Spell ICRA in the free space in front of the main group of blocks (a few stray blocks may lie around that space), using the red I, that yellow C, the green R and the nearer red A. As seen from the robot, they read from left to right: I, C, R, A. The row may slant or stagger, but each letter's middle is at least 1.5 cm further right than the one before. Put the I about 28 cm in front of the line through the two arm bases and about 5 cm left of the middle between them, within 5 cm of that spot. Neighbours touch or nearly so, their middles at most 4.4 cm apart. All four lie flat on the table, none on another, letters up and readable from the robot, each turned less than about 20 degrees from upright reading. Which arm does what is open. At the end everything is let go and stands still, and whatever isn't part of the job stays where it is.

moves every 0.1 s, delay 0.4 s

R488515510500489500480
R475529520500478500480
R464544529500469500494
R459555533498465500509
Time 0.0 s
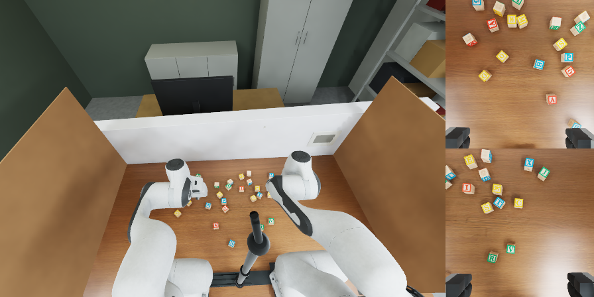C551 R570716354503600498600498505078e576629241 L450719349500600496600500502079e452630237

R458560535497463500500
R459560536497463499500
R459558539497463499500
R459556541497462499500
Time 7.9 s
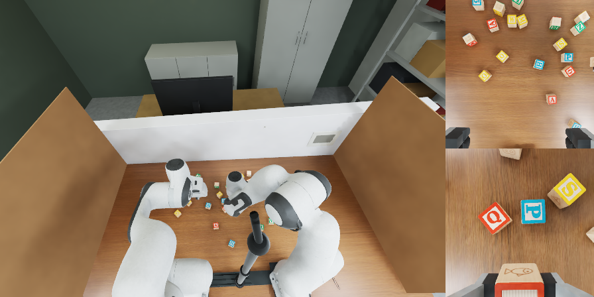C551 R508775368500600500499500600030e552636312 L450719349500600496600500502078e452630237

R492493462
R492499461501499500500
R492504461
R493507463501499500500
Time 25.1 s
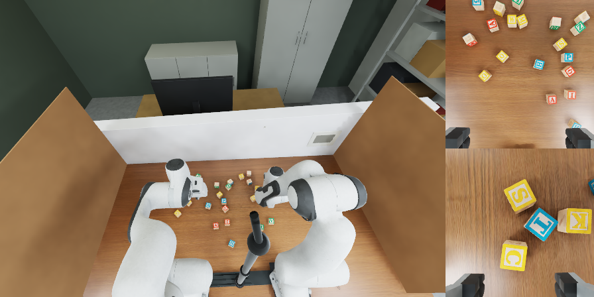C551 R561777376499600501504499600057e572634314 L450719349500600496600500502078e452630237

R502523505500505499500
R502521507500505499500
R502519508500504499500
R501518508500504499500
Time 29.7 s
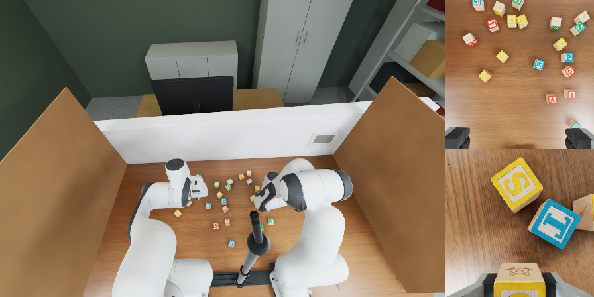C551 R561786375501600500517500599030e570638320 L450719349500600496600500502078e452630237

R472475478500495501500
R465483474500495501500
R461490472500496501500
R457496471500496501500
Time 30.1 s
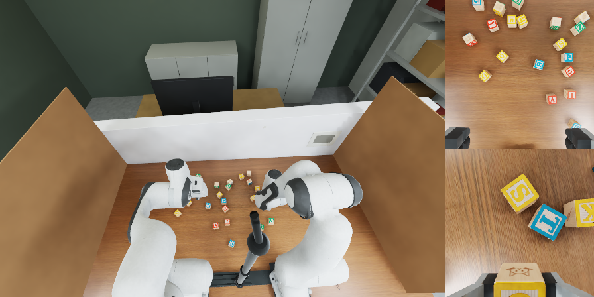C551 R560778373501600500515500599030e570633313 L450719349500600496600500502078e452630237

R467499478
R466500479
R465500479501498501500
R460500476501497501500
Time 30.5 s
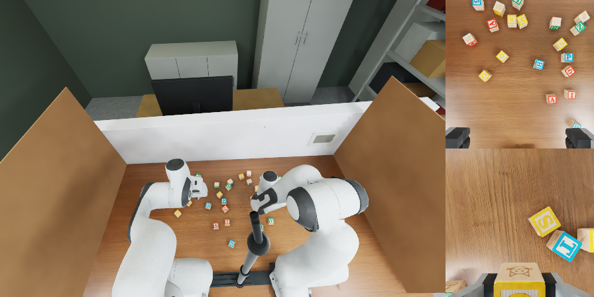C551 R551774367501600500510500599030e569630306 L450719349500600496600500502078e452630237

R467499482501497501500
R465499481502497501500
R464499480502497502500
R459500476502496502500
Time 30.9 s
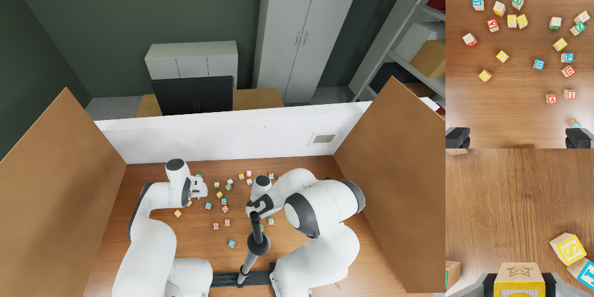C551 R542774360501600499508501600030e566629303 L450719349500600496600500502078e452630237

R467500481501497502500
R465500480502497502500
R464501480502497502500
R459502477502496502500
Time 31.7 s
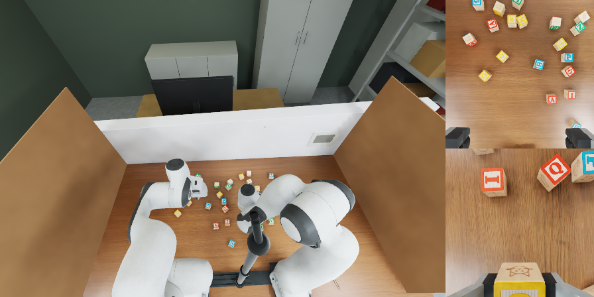C551 R522774348502600499500501600030e560629300 L450719349500600496600500502078e452630237

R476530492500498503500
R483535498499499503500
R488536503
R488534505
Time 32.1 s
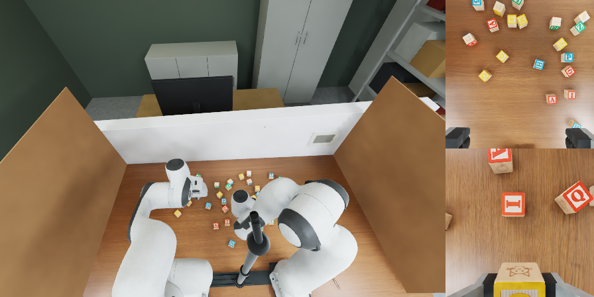C551 R514775341503600501496500600030e556630300 L450719349500600496600500502078e452630237

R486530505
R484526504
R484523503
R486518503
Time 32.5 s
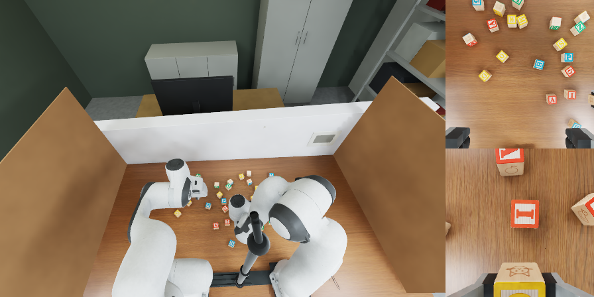C551 R512781340502600500495500600030e552633305 L450719349500600496600500502078e452630237

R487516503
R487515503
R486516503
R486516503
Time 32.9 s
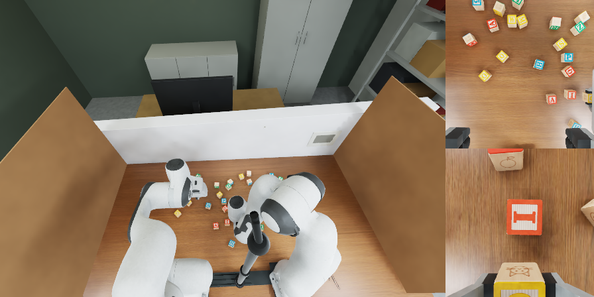C551 R510786340502600499495501600030e547636310 L450719349500600496600500502078e452630237

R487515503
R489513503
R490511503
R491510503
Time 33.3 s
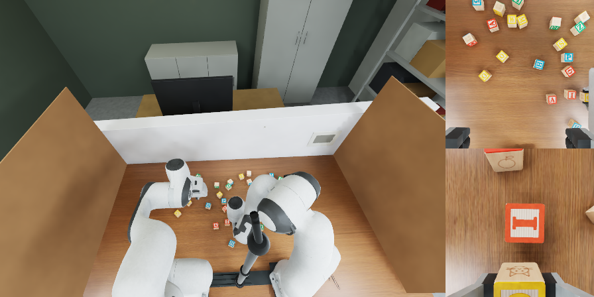C551 R509788340502600499495501600030e546638311 L450719349500600496600500502078e452630237

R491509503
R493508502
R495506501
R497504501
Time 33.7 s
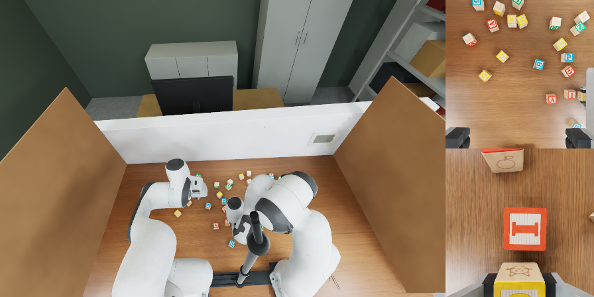C551 R508789340501600499495501600030e544639312 L450719349500600496600500502078e452630237

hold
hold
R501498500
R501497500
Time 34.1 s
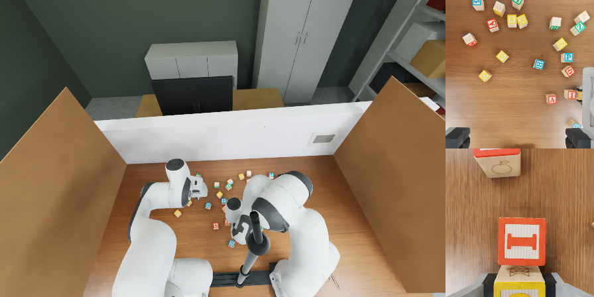C551 R506792341500600500495500600030e542641313 L450719349500600496600500502078e452630237

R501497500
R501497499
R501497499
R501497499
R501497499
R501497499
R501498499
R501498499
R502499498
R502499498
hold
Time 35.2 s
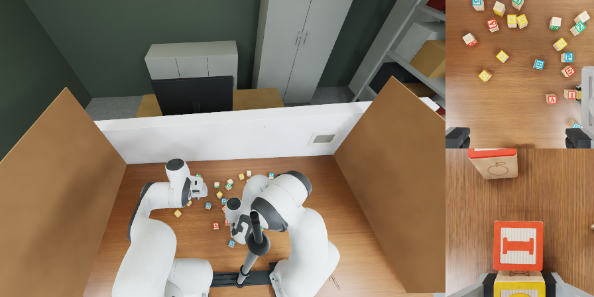C551 R506792341500600500495500600030e542641314 L450719349500600496600500502078e452630237

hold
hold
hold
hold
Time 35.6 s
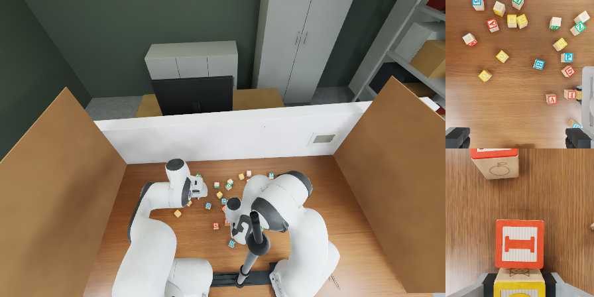C551 R506791341500600500495500600030e542641313 L450719349500600496600500502078e452630237

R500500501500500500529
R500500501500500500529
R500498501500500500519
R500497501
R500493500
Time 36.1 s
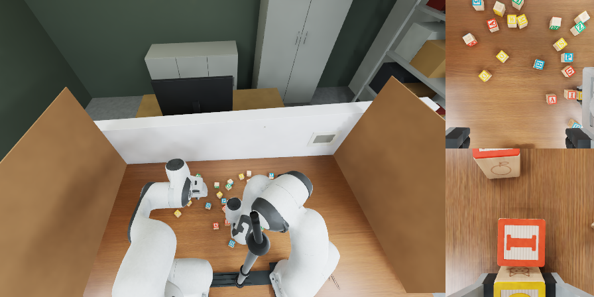C551 R507791341500600500495500600039e542641313 L450719349500600496600500502078e452630237

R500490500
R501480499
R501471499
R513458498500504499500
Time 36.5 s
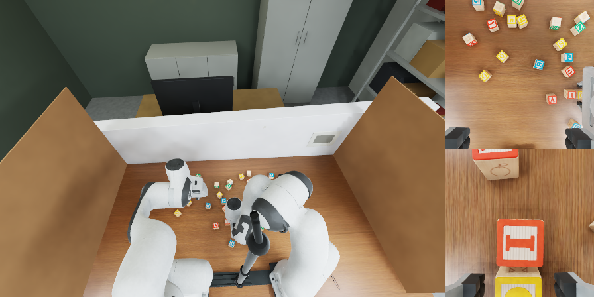C551 R506791341499600500495500600056e543640313 L450719349500600496600500502078e452630237

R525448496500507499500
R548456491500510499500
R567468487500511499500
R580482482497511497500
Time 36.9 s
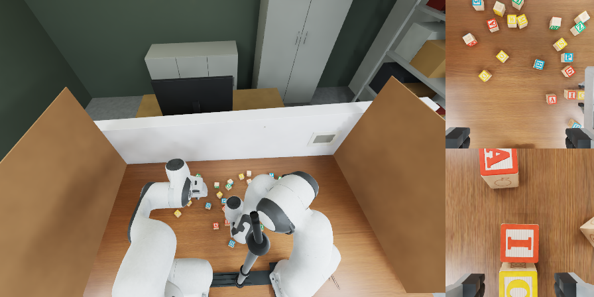C551 R506785341499600500497500600056e548636308 L450719349500600496600500502078e452630237

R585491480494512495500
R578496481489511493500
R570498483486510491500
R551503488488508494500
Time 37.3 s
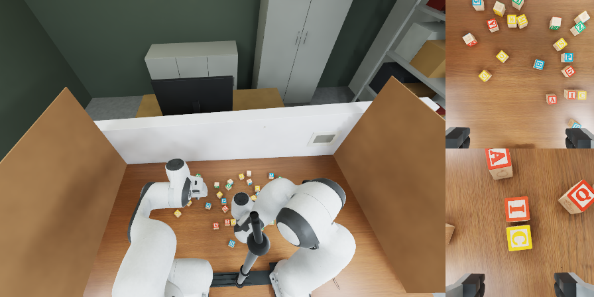C551 R521775339500600499510501600056e558628298 L450719349500600496600500502078e452630237

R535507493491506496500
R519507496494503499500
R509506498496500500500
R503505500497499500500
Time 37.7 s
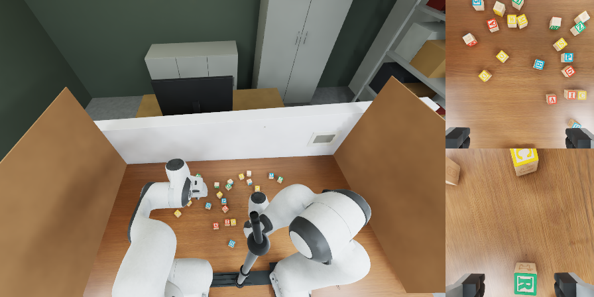C551 R543774333508599487522511597056e564625290 L450719349500600496600500502078e452630237

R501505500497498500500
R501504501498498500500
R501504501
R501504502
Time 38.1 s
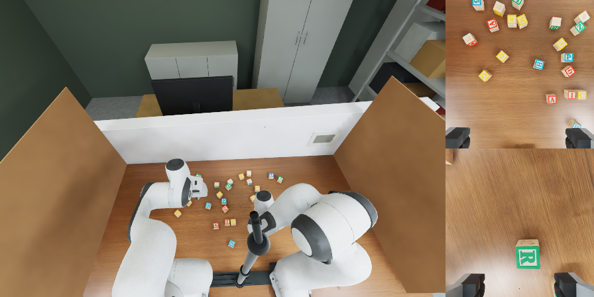C551 R547775332509598484526514595056e566625290 L450719349500600496600500502078e452630237

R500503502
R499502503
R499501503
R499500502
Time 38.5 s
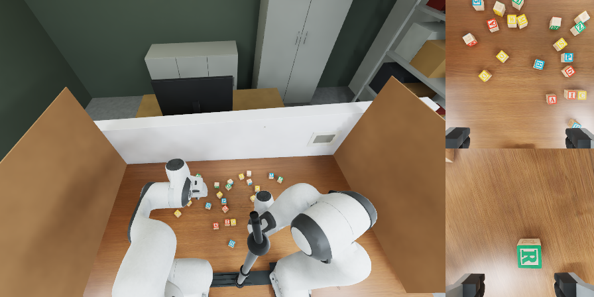C551 R548776331509598483525515596056e566625291 L450719349500600496600500502078e452630237

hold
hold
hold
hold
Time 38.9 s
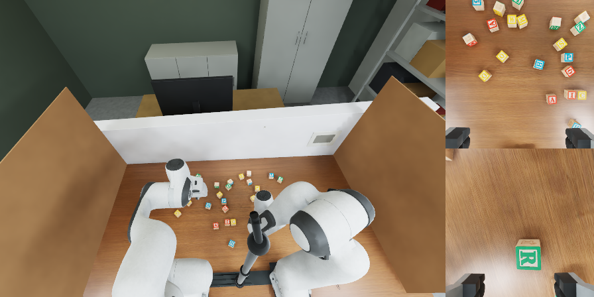C551 R548776332509598482525516596056e565626292 L450719349500600496600500502078e452630237

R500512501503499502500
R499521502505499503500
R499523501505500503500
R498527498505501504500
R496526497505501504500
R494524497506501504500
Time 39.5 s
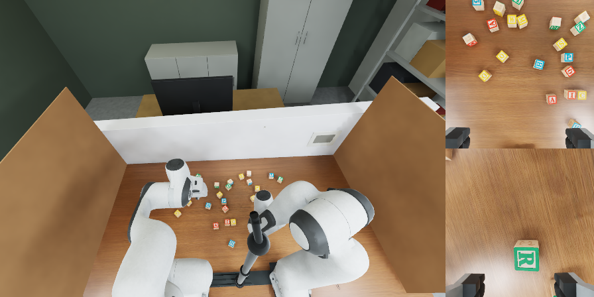C551 R548777333509598484522513597056e565626295 L450719349500600496600500502078e452630237

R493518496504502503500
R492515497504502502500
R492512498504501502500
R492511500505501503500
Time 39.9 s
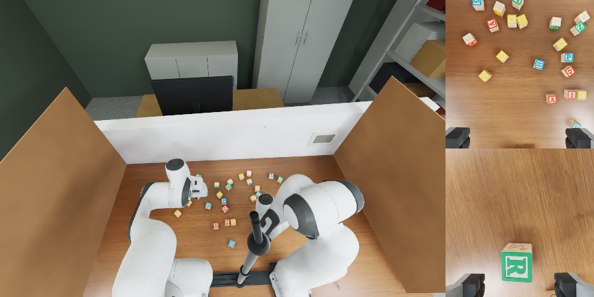C551 R549784334506599489520510597056e564630305 L450719349500600496600500502078e452630237

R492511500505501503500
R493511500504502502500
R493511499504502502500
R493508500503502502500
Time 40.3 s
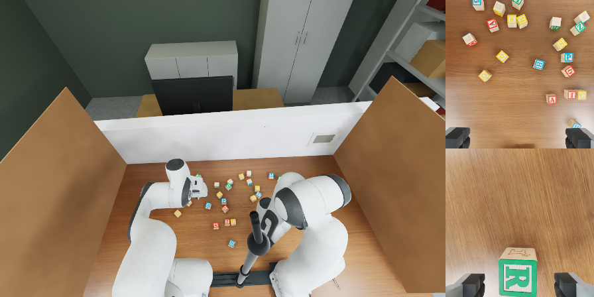C551 R549788333505599491519508598056e561633310 L450719349500600496600500502078e452630237

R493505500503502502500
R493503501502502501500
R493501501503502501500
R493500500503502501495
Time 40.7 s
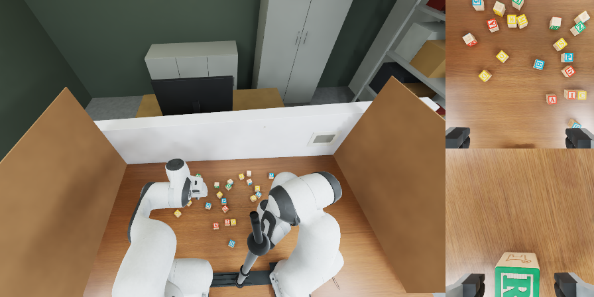C551 R549791333503600494518506598056e557636314 L450719349500600496600500502078e452630237

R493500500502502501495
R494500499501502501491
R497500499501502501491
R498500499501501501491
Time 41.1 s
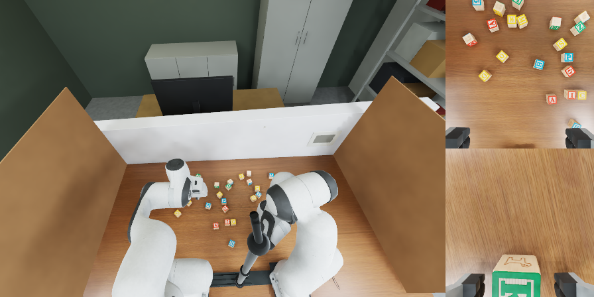C551 R549792333503600494518505598055e556637315 L450719349500600496600500502078e452630237

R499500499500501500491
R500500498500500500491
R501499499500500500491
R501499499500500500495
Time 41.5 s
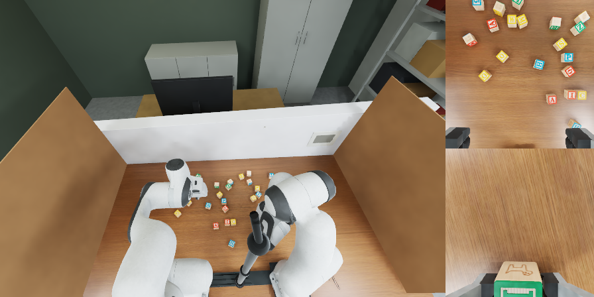C551 R547792333502600496520504598038e555637316 L450719349500600496600500502078e452630237

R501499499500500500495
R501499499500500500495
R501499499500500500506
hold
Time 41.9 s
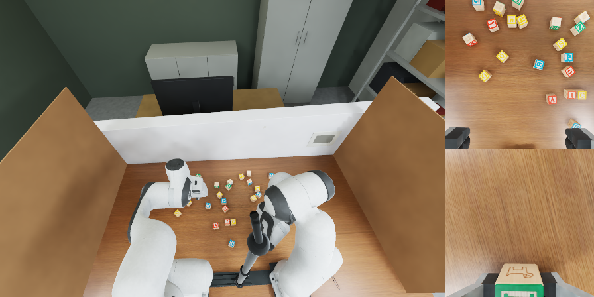C551 R547792333502600496520504598030e554638316 L450719349500600496600500502078e452630237

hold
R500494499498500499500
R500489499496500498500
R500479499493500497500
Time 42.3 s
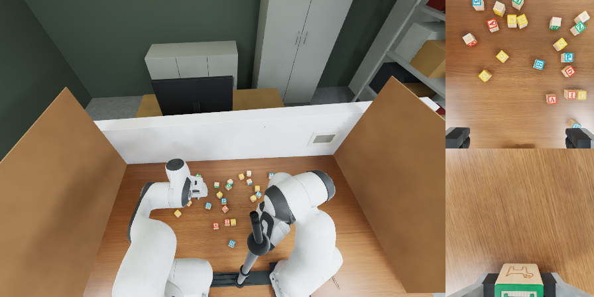C551 R547792333502600496521504598030e556637315 L450719349500600496600500502078e452630237

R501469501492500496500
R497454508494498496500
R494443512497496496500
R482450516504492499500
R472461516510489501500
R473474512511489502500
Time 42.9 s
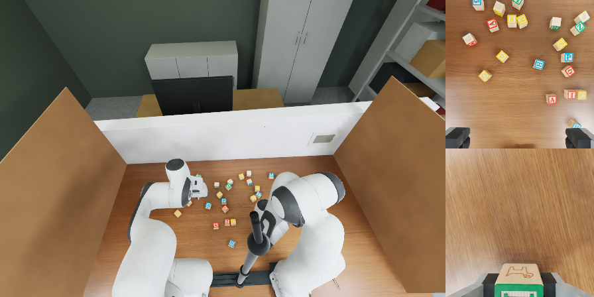C551 R545787331504599487521512597030e560633308 L450719349500600496600500502078e452630237

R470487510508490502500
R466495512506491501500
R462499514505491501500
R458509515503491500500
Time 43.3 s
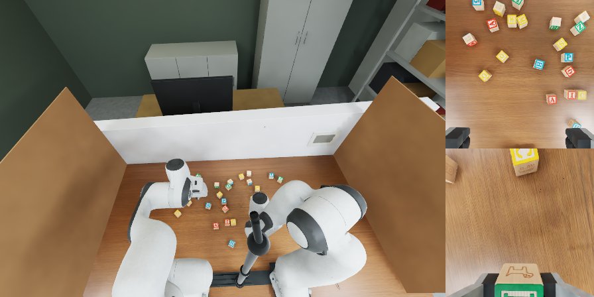C551 R537775335503600494512506599030e563626294 L450719349500600496600500502078e452630237

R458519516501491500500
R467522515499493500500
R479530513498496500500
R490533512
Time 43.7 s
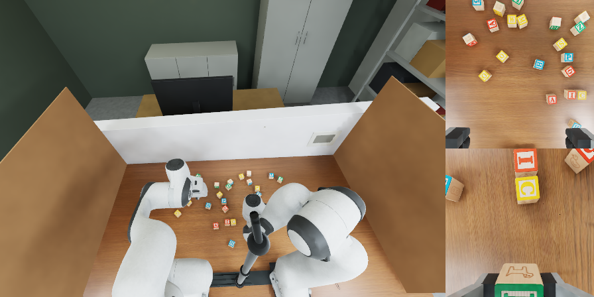C551 R527773337503600501502499600030e562627295 L450719349500600496600500502078e452630237

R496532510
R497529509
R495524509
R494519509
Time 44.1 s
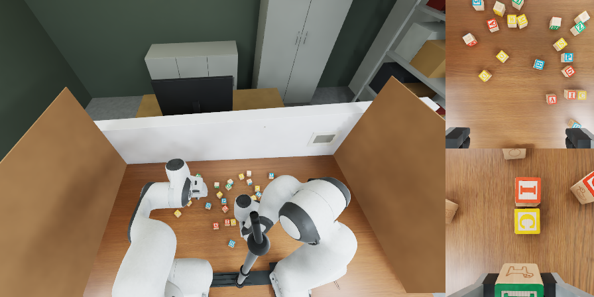C551 R519779339502600500496500600030e558631304 L450719349500600496600500502078e452630237

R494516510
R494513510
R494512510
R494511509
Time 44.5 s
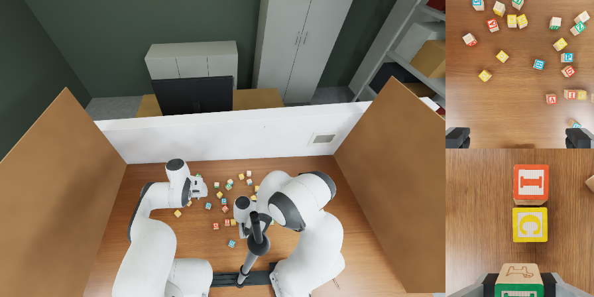C551 R518786339502600499496501600030e554636312 L450719349500600496600500502078e452630237

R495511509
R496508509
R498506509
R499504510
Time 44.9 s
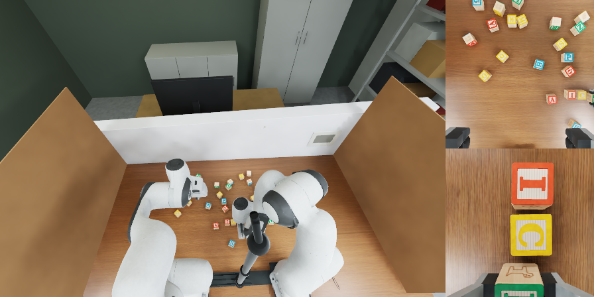C551 R516789339503600499496501600030e551638315 L450719349500600496600500502078e452630237

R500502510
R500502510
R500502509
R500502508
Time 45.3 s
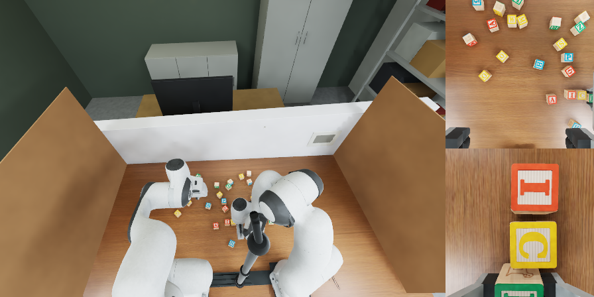C551 R515791339503600498496502600030e549640316 L450719349500600496600500502078e452630237

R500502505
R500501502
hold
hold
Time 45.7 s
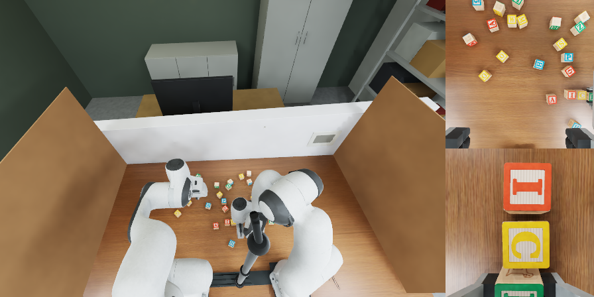C551 R516791340503600499496501600030e549640316 L450719349500600496600500502078e452630237

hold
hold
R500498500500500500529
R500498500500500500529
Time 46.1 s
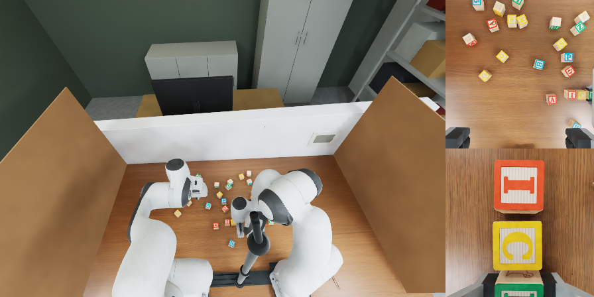C551 R515792341503600500496500600030e549640317 L450719349500600496600500502078e452630237

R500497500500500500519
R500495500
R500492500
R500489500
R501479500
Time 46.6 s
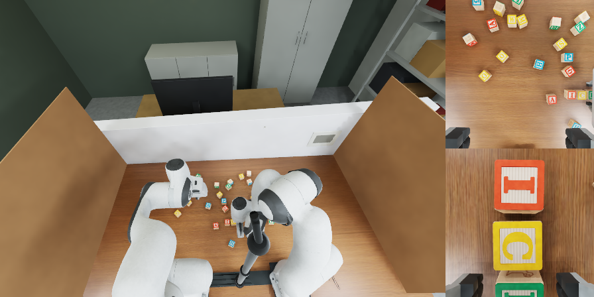C551 R515792341503600500496500600060e549640317 L450719349500600496600500502078e452630237

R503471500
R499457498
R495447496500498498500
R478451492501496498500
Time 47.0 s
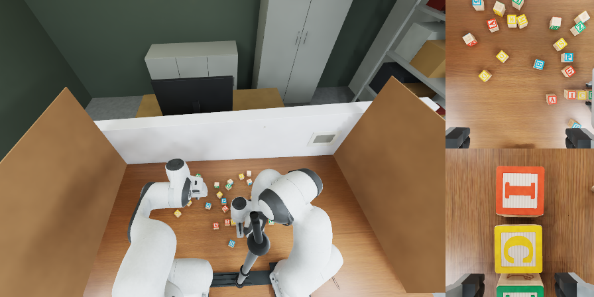C551 R514790341502600500496500600057e551639316 L450719349500600496600500502078e452630237

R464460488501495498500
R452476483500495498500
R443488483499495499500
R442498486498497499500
